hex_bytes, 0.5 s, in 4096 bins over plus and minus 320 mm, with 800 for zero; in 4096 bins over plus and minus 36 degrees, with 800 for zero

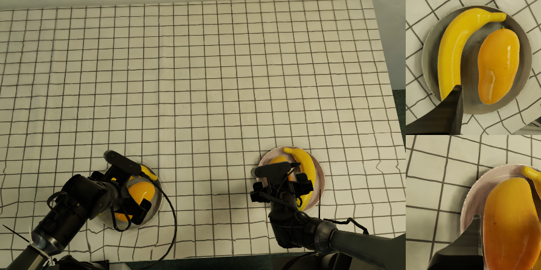R 192 896 201, 13 79 61, 96 -26 14, 76. L -183 836 143, 10 98 17, 87 0 -50, 100. Camera 972, 0 94 33, 100 0 0

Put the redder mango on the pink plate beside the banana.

88182E72F7FE7EC811005800800800800800800003
